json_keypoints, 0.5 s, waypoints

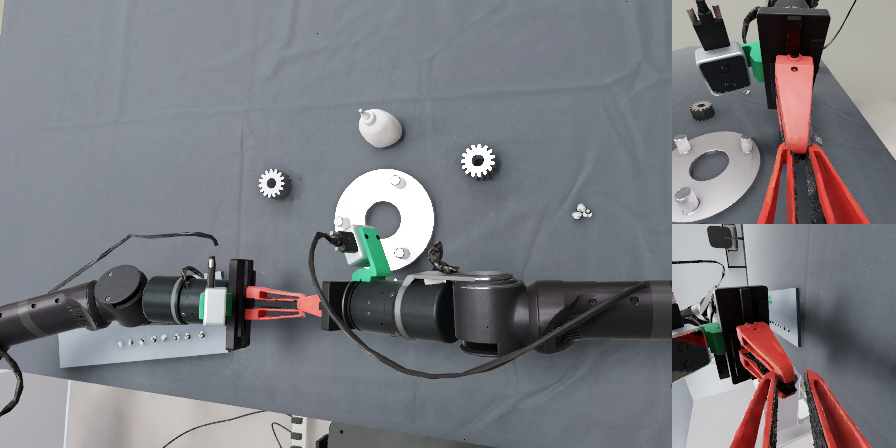R 252 64 109, 0 93 -38, 0 -38 -93, 18. L 251 81 106, 0 -99 -14, -100 0 1, 8. Camera 298 -197 703, 8 36 -93, 3 -93 -36
{"right": {"points": [251.8, -47.4, 154.2, 251.5, 71.0, 126.8, 251.6, 56.7, 91.5]}, "left": {"points": [251.5, 200.1, 122.8, 237.2, 81.3, 105.8, 265.1, 81.2, 105.6]}}

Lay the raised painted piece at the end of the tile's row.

{"right": {"points": [283.2, -130.5, 189.4, 296.7, -36.6, 113.4, 288.2, -63.9, 87.9]}, "left": {"points": [250.1, 314.9, 138.7, 214.3, 209.4, 92.8, 233.9, 205.3, 91.4]}}
